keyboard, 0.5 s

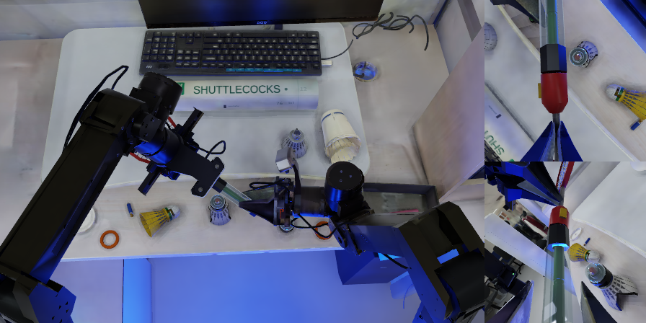R 4 775 291, -99 8 7, 11 71 70, 44. L -102 729 346, 31 94 15, -58 31 -75, 7. Camera 909, 0 90 43, 100 1 0

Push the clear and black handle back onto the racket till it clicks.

R> d66 w9 i5 e9 l5 z21 L> a5 f2 w3 k1 q1 l1 x7
